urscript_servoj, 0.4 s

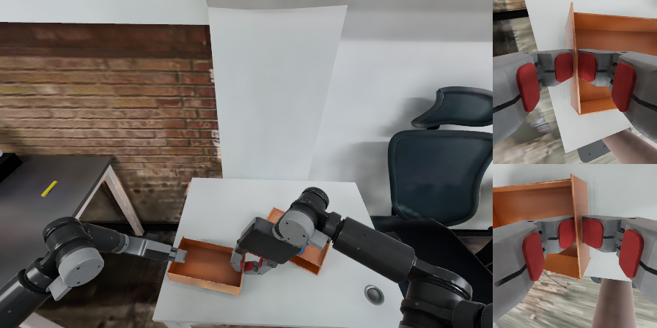R joints -59 115 -142 52 22 -70 -115, 417 8 63, 5 38 -92, -22 -90 -38, 7. L joints -96 -85 131 -107 -8 83 -30, 456 225 66, 32 -29 -90, -30 -93 20, 6. Torso joints 177. Base. Camera 79 -2 845, 73 -1 -68, 0 -100 1
servoj([-1.0211, 2.0143, -2.4777, 0.9096, 0.3764, -1.2272, -1.9999]) # right
rq_move(239) # right
servoj([-1.6810, -1.4847, 2.2897, -1.8676, -0.1378, 1.4409, -0.5258]) # left
rq_move(240) # left
set_torso([0.177])
set_base([0.000, 0.000, 0.0000])

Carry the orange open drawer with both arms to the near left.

servoj([-0.9709, 2.0441, -2.5351, 0.7036, 0.4607, -1.0652, -2.0297]) # right
rq_move(240) # right
servoj([-1.6502, -1.4675, 2.2661, -1.8069, -0.1367, 1.3485, -0.4940]) # left
set_base([0.000, 0.000, 0.0031])
